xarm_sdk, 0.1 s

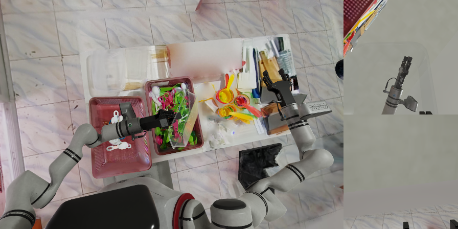R 344 -618 298, 96 -2 -29, -2 -100 1, 63. L 247 -224 270, 5 -98 18, 59 18 79, 2. Camera 232 -88 866, 4 -18 -98, -18 -97 17
right.set_servo_cartesian([343.9, -618.2, 297.6, 177.6, -73.4, 1.3])
right.set_gripper_position(850)
left.set_servo_cartesian([247.4, -223.7, 269.6, 77.0, 35.9, -4.7])
left.set_gripper_position(29)

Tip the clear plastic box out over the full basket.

right.set_servo_cartesian([344.0, -618.2, 297.5, 177.6, -73.4, 1.3])
left.set_servo_cartesian([247.4, -216.0, 269.8, 72.6, 38.0, -5.8])
left.set_gripper_position(0)
